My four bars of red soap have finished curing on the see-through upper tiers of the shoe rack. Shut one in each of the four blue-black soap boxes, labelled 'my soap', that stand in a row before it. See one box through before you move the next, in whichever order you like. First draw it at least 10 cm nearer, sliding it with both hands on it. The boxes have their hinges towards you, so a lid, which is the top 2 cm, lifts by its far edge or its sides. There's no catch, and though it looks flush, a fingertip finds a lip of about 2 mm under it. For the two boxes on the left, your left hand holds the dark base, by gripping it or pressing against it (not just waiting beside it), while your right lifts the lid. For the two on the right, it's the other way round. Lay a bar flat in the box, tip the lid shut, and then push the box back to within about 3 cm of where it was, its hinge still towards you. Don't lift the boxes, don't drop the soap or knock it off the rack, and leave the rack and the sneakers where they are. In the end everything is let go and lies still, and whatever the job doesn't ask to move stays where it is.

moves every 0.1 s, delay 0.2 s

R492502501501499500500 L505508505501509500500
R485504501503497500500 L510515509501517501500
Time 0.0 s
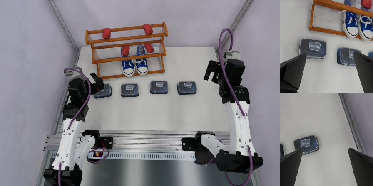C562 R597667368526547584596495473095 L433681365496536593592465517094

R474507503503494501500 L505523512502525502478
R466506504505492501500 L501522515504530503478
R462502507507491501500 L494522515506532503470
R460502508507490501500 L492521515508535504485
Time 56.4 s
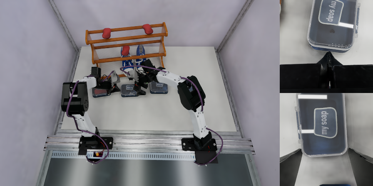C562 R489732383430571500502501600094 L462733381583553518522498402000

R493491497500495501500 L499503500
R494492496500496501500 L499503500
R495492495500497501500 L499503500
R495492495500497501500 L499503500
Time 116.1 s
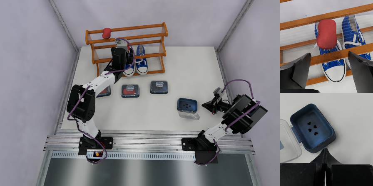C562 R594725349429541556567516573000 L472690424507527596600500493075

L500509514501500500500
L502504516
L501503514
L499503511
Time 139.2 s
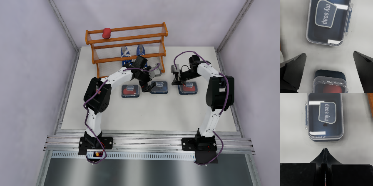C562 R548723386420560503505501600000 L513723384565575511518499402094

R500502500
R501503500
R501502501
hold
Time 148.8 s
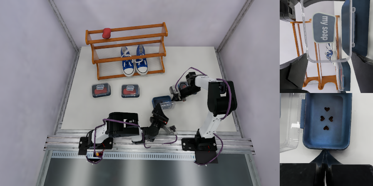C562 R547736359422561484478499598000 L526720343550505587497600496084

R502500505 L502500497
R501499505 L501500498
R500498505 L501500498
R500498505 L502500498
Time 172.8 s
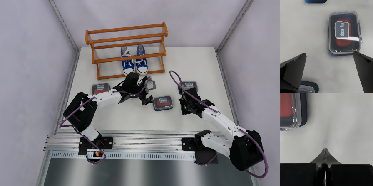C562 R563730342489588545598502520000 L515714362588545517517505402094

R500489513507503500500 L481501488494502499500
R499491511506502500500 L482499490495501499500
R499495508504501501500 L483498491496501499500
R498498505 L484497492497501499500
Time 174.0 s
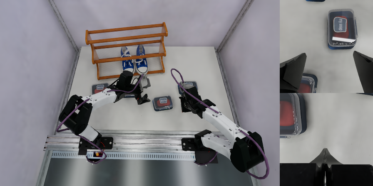C562 R563727346492585552599500516000 L509712361589543515517500401094

L498501496
L500502498
hold
hold
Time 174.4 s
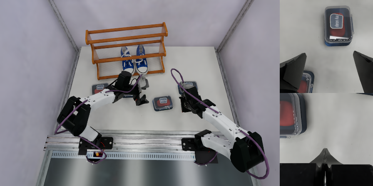C562 R563727346491585552599500516000 L508712359589544513516498401094

hold
hold
R492503501500503499514 L494495499501501501500
R484504502501505499514 L487490498502502502500
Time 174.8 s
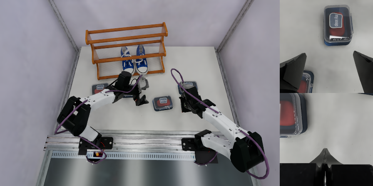C562 R563727345491585552599501516000 L508712359589544513515498401094

R473505501502506499531 L478484496502502504500
R466504502503507500520 L472479496501502504500
R462502502504508501532 L470478495500502505500
R460501503504508501519 L469478494499502505500
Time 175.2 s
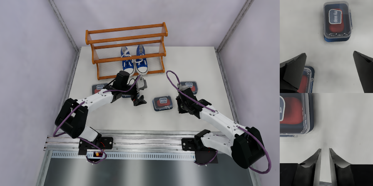C562 R556730343491586550598500517031 L502710358587547513515499401094

R459502502504507501531 L471482496498500504500
R460503502504507501519 L472487497498498503500
R465503507504504501519 L482491498498499502500
R470503513503502501507 L492493499
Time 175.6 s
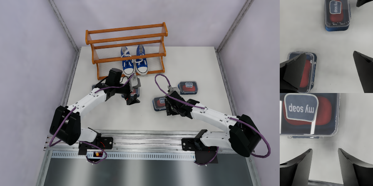C562 R542731341491586550599500517066 L492706357585550514516499401094

R478502521503499501505 L499493500
R482502525502497501500 L502492502
R485500533504496501500 L503491503
R487499541505496501500 L503490504
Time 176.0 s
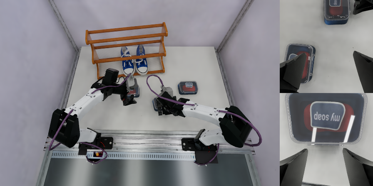C562 R534733345489586550598501518073 L490706356584553513517498401094

R489498549508499501500 L503491504
R491497552509502501500 L502495503
R493496554510507500500
R496496555511511499500 L500502500
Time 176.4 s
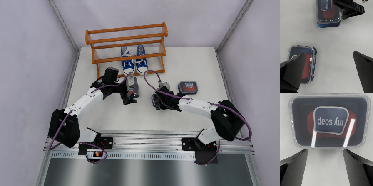C562 R532734356489584553598502518073 L490703357585551514516499401094

R497495555511515499500 L500503500
R499496554510518498500 L500503501
R501496546508517498500 L500502501
R502497539507516498500 L500502501
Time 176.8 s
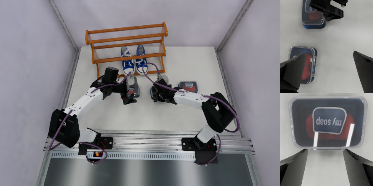C562 R530733370494581559600501509073 L490703357585551513516499401094

R508496510504512497500 L500502501
R511496486501508496500
R511487476500506495521
R509478473500504496521
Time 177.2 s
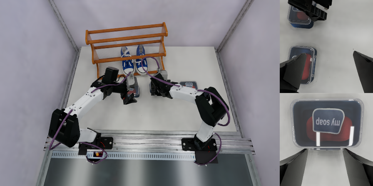C562 R529733377500579562600501499073 L490704357585551513516499401094

R508469476500503496516
R510468482500503496500
R510470487500503495500
R508477492500503496500
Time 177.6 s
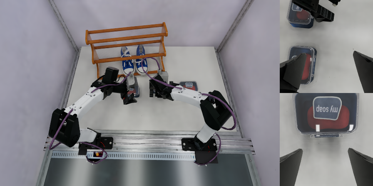C562 R529726370501579561600500498094 L490704357585551513516498401094

R506480494501502497500
R505482496502502498500
R503481498503502499500
R501479500504502500500
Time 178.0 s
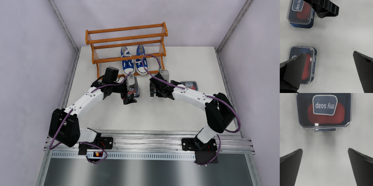C562 R530722369502580560600498498094 L490704357585551513516498401094

R500479501504502500500
R500480500504501500500
R501481500504501500500
R501482500504501500500
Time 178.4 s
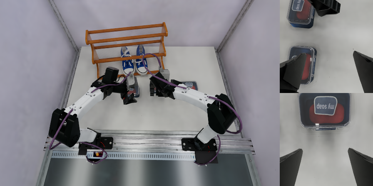C562 R529718369501579561600500498094 L490704357585551513516498401094

R501484500503502499500
R502486500503502499500
R502489500503502499500
R504492499502502498500
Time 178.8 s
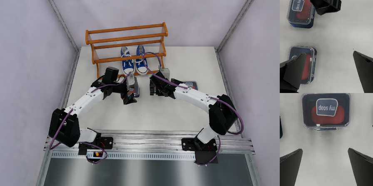C562 R528716369500579562600501498094 L490704357585551513516498401094

R504493499502502498500
R504492499503502498500
R503492500503501499500
R502493501
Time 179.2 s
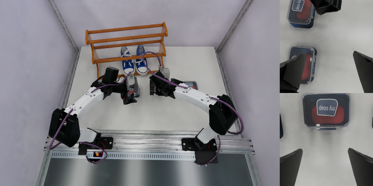C562 R529715369501579562600500498094 L490704357585551513516498401094

R501495501
hold
hold
hold
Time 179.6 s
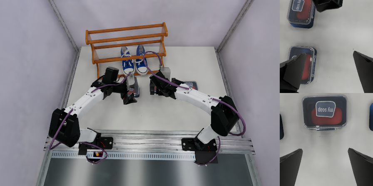C562 R529713369502577564600500497094 L490704357585551513516498401094

hold
R499502500
R499502500
hold
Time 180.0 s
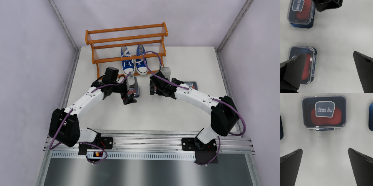C562 R529713369502577564600500497094 L490704357585551513516498401094

hold
hold
hold
hold
